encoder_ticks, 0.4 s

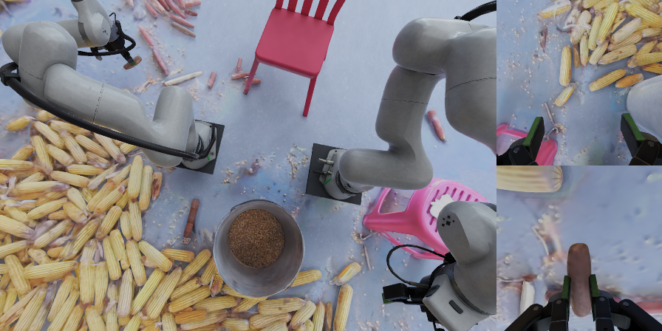R joints -85 53 -50 -108 53 129 -121, -403 -770 115, 4 6 -100, -66 -75 -7, 25. L joints 4 -62 7 -161 2 127 10, 348 386 503, 45 -1 -89, 0 -100 1, 91. Camera 212 -40 1145, -20 -4 -98, -21 98 0
1080,2655,1477,819,2651,3517,675,25,2098,1345,2131,212,2071,3489,2164,91

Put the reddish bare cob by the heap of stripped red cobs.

956,2769,1553,954,2729,3556,661,0,2098,1345,2131,212,2071,3489,2164,91
